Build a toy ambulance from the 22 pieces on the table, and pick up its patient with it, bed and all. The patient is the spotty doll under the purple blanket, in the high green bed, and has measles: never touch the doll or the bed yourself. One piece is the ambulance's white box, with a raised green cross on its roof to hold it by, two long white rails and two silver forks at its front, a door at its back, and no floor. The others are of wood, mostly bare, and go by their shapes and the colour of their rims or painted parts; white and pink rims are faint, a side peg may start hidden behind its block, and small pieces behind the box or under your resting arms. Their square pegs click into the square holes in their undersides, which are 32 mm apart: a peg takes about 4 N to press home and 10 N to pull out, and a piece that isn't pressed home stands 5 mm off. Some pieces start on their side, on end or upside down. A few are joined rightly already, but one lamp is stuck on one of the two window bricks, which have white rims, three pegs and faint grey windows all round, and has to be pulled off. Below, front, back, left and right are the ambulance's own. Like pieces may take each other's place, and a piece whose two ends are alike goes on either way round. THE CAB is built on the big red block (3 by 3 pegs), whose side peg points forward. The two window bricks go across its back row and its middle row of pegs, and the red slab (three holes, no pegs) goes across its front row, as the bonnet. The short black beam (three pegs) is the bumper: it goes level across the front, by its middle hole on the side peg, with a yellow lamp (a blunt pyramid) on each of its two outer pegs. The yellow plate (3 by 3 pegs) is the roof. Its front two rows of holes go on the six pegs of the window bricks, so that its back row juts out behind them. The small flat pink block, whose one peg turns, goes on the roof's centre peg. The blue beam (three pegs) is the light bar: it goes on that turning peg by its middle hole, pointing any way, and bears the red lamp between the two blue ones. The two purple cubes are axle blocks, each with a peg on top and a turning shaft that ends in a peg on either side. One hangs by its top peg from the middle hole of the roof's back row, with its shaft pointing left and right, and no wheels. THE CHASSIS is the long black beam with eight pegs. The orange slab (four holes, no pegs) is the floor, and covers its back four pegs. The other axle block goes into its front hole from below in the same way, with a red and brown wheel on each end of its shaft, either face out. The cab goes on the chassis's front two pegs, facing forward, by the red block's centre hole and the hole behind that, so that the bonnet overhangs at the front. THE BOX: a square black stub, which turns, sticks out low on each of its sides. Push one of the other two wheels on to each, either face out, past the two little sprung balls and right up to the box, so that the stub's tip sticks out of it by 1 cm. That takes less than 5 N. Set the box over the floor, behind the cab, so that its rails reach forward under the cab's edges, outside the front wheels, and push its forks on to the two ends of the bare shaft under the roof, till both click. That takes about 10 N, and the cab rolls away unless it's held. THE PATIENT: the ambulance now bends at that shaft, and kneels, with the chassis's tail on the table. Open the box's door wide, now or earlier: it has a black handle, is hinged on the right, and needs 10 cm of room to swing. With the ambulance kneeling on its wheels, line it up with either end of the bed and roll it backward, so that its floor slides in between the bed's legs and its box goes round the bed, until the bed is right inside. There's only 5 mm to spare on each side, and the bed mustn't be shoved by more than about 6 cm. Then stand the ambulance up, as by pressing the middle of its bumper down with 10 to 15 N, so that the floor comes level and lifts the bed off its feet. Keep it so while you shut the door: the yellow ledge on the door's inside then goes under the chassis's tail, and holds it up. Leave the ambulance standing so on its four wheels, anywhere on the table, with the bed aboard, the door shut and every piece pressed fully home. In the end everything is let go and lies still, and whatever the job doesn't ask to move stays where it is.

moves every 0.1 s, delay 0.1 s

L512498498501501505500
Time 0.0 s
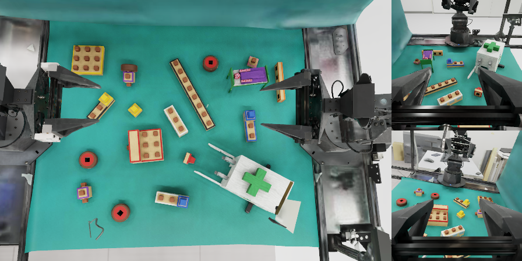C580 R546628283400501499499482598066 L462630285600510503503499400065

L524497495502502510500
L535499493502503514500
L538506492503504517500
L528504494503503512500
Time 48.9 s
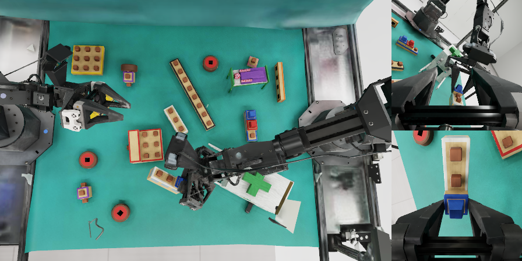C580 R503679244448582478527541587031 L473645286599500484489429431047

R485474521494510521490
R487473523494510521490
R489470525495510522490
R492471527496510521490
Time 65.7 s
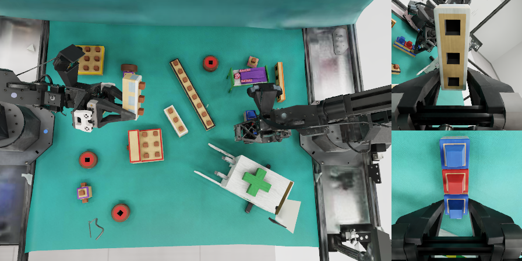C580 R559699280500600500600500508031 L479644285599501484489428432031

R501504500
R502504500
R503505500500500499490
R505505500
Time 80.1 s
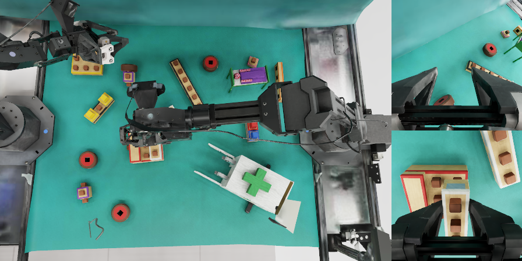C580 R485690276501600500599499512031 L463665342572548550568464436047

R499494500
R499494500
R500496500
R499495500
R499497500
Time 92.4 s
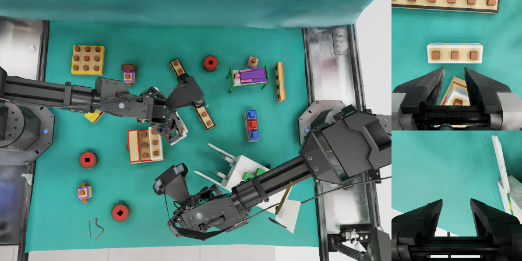C580 R516690229510599504574490566040 L497686290522597512553499415027

R498491498498486503500 L500500501
R499491498497482503500 L502496501500500499500
R499492498497479503500 L501494501
R499491497497478504500 L502494501
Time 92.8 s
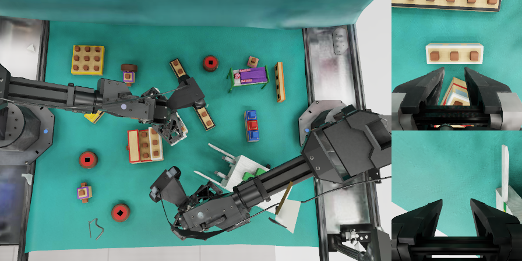C580 R516690229509600504561492578040 L497687290521597512552499415027

R498491498497479504500 L502493501
R499492497497479504500 L502493501
R499492497497480504500 L501494500
R499492497498481503500 L501494501
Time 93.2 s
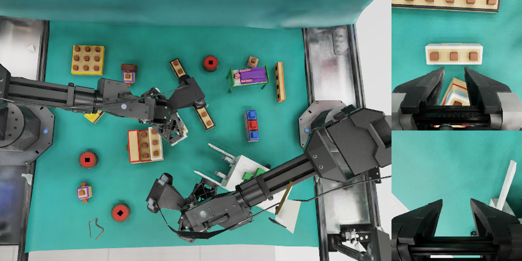C580 R516690229506600502536496593040 L497687290521597512552499415027

R499494497499488502500 L500494501
R499497497499495501500 L501495500
R501501497 L501495501
R501500497 L501495501
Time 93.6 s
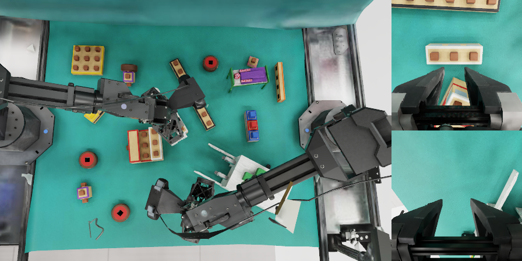C580 R516690229506600502527496596040 L497687290521597512552499415027

R500500498 L501496501
R500499497 L500497500
R500498497
R499497498
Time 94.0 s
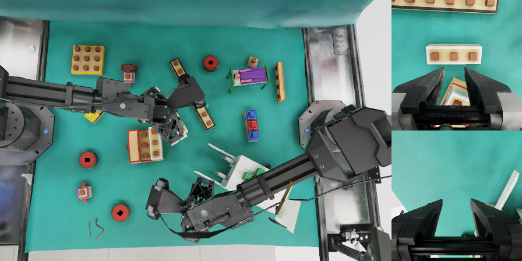C580 R516690229506600502527496596040 L498686290522597512552499415027

R500498498
R501498497
R501498498
R500498498
R500498499
R500498499
R499497499
R499497499
R499497499
R499497499
R499498499
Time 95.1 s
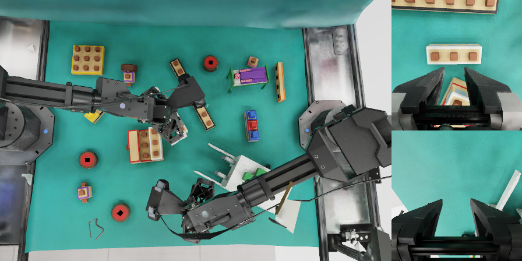C580 R517690229505600502526497597040 L498686290522597512552499415027

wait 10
L502509502
L503518504
L503523504
L501527505
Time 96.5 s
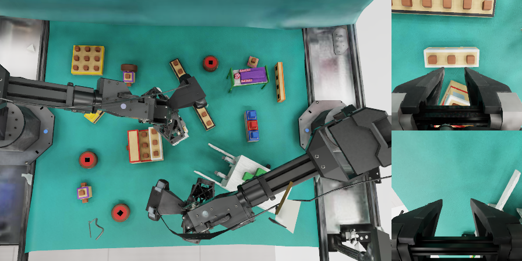C580 R517690229505600502526497597040 L500687290525596512552497414027

L499525505
L497524505501499503500
L497521504
L496519502500499503500
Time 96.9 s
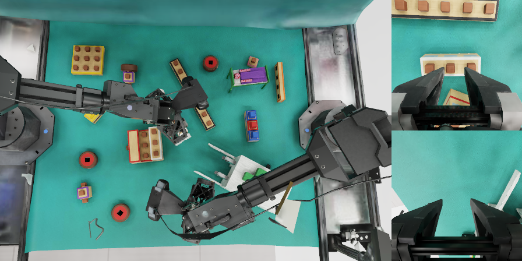C580 R517690229505600502526497597040 L501692291525596513551498414027

L495515502500499503500
L494513502500499503500
L494512502500499503500
L493512503500499503500
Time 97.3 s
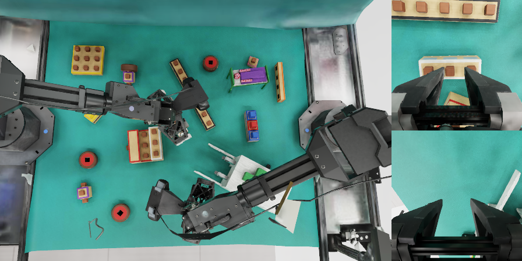C580 R516690229505600502526497597040 L502693291525596512551498414027

L493512503500499503500
L495509502
L497505501
L498502500
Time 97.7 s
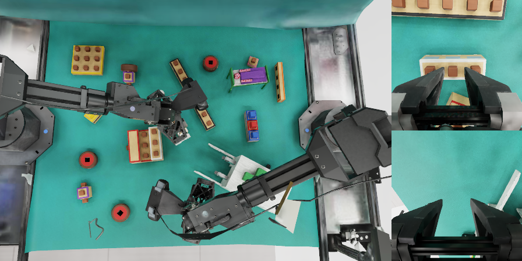C580 R516690229505600502526497597040 L500695292523596513552499415027

L499501500500500501473
L499501500500500501473
L501500500500500500486
L500500500500500500488
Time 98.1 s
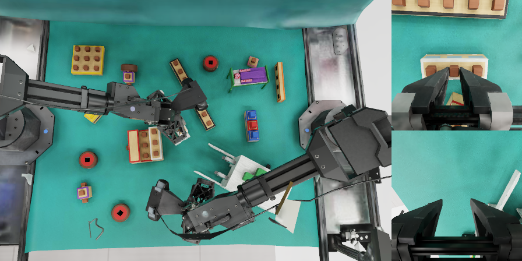C580 R516690229505600502526497597040 L500696292523597513552499415013

L500500500500500500488
L500500500500500500488
L504482500500500498490
L508463499500500495490
L501452497500501494490
L496446494500502492490
